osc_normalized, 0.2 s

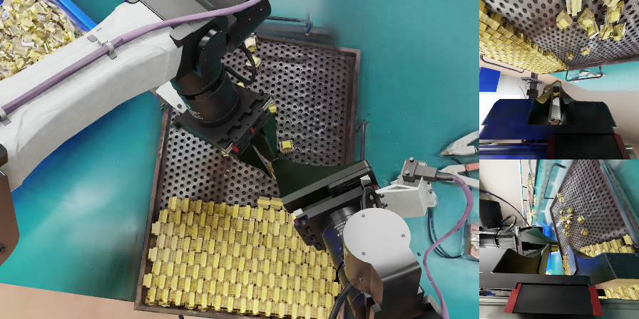R 342 4 107, 76 50 -41, -17 -46 -87, 41. L 348 38 106, -18 -43 -88, 94 -35 -2, 12. Camera 154 8 751, 28 9 -96, 31 -95 0

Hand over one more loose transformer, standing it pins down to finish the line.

[0.002, -0.002, 0.002, 0.000, 0.000, 0.000, 0.05, 0.004, 0.001, 0.001, 0.000, 0.000, 0.000, 1.00]
